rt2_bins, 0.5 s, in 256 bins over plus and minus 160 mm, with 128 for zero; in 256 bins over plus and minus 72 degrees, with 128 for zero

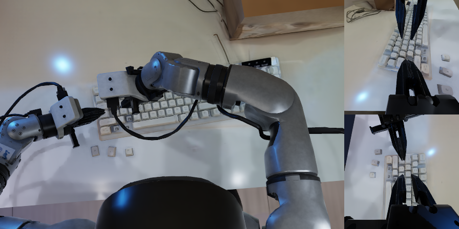R 262 104 54, -8 57 -82, 99 10 -3, 16. L 245 161 29, 28 -82 -50, -95 -31 -2, 0. Camera 105 7 689, 19 -1 -98, -7 -100 0

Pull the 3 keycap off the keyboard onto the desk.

0 135 129 120 128 128 128 206 128 128 128 128 128 128 255
